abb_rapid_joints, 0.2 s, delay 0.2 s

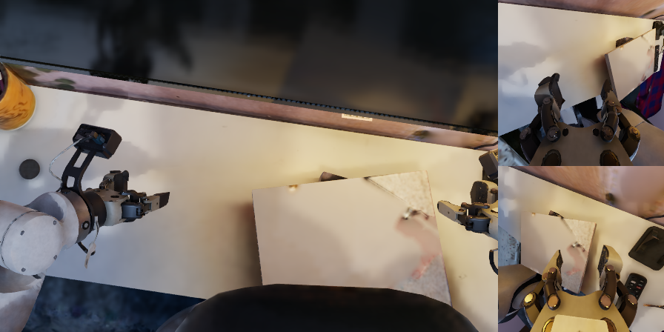R joints -103 -44 110 -117 -17 -12 72, 348 -306 166, 40 50 -77, 39 -85 -35, 70. L joints 102 -54 -97 -132 27 12 -73, 317 212 184, 39 -47 -79, -20 -88 42, 71. Camera 196 32 1031, 21 2 -98, 8 -100 0
T_ROB_R: MoveAbsJ [-103.1,-43.5,110.4,-117.1,-17.0,-12.0,71.9], vmax, fine, tool0;
T_ROB_R: g_MoveTo 70.2;
T_ROB_L: MoveAbsJ [101.9,-53.6,-97.1,-131.7,27.0,12.0,-72.6], vmax, fine, tool0;
T_ROB_L: g_MoveTo 70.7;

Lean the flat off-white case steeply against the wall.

T_ROB_R: MoveAbsJ [-99.3,-35.6,103.3,-111.5,-9.5,-11.2,71.4], vmax, fine, tool0;
T_ROB_R: g_MoveTo 69.9;
T_ROB_L: MoveAbsJ [93.1,-52.3,-83.3,-130.2,25.7,24.4,-72.3], vmax, fine, tool0;
T_ROB_L: g_MoveTo 69.6;
